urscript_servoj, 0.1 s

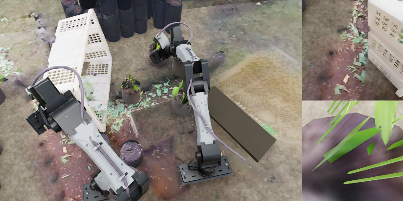R joints -3 157 135 -28 -25 -27, 660 -150 70, 60 40 -69, 55 -84 -1, 93. L joints 33 54 80 -72 1 0, 187 314 381, 59 38 -71, 55 -83 1, 94. Camera -304 95 1084, 55 -12 -83, -21 -98 0
servoj([-0.0446, 2.7362, 2.3477, -0.4804, -0.4358, -0.4640]) # right
rq_move(3) # right
servoj([0.5837, 0.9343, 1.3966, -1.2572, 0.0097, -0.0056]) # left
rq_move(1) # left

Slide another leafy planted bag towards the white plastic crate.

sync()
